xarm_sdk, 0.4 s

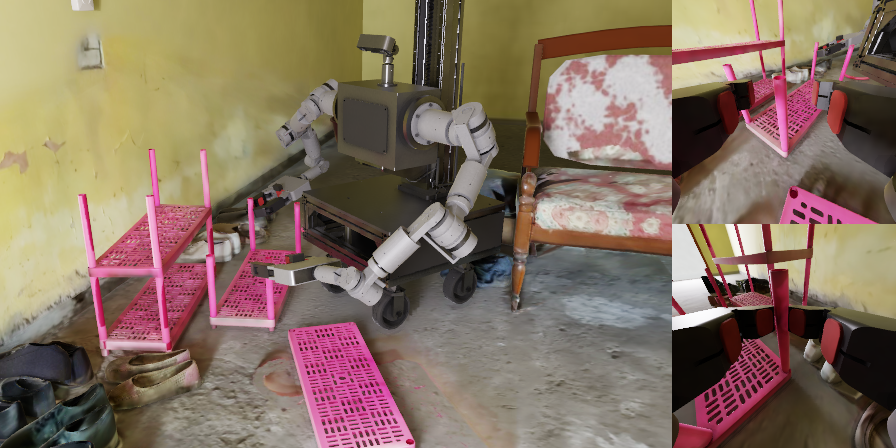R 210 -643 220, 94 17 -28, 16 -98 -6, 3. L 424 -43 254, 0 -96 -26, -100 2 -9, 106. Camera 1239 1547 1042, -52 -78 -34, -83 56 0
right.set_servo_cartesian([210.3, -642.8, 219.7, -167.1, -73.1, -3.0])
right.set_gripper_position(23)
left.set_servo_cartesian([423.9, -42.9, 253.9, -161.9, -74.0, -108.6])
left.set_gripper_position(850)

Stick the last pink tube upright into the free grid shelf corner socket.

right.set_servo_cartesian([210.7, -642.2, 215.6, -166.5, -72.8, -3.7])
right.set_gripper_position(0)
left.set_servo_cartesian([423.0, -42.1, 249.8, -163.1, -73.8, -107.3])
left.set_gripper_position(849)
